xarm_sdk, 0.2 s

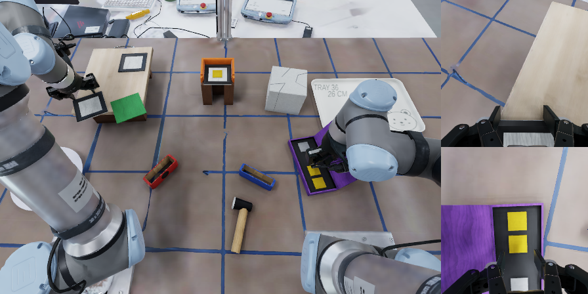R 321 -301 68, 0 0 -100, -20 98 0, 44. L 552 494 125, 41 21 -89, 46 -89 0, 62. Camera 4 -2 725, 49 2 -87, 2 -100 -1
right.set_servo_cartesian([321.2, -301.3, 68.4, -179.9, 0.0, -168.5])
right.set_gripper_position(458)
left.set_servo_cartesian([552.4, 494.2, 124.7, -179.9, -27.7, 27.3])
left.set_gripper_position(648)

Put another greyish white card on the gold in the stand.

right.set_servo_cartesian([321.2, -301.3, 68.4, -180.0, -0.1, -168.5])
right.set_gripper_position(457)
left.set_servo_cartesian([545.9, 491.8, 124.3, -179.9, -27.7, 29.4])
left.set_gripper_position(643)
